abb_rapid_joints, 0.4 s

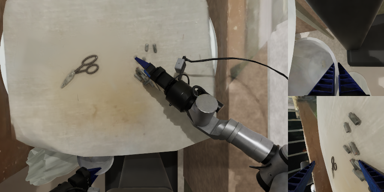R joints -27 -43 60 -94 -151 -8 -110, 406 -12 56, 65 62 -43, -31 -31 -90, 103. L joints 37 54 -45 -101 -48 -9 82, -29 172 -73, 21 -60 -77, -96 1 -28, 9. Camera 296 4 847, -1 -3 -100, -1 -100 3
T_ROB_R: MoveAbsJ [-27.2,-42.9,59.6,-94.5,-151.3,-7.9,-109.5], vmax, fine, tool0;
T_ROB_R: g_MoveTo 102.8;
T_ROB_L: MoveAbsJ [36.7,53.7,-44.7,-100.9,-47.6,-9.1,81.9], vmax, fine, tool0;
T_ROB_L: g_MoveTo 9.1;

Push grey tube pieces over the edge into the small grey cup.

T_ROB_R: MoveAbsJ [-24.1,-37.0,64.5,-100.8,-148.7,-18.2,-112.8], vmax, fine, tool0;
T_ROB_R: g_MoveTo 103.4;
T_ROB_L: g_MoveTo 0.0;
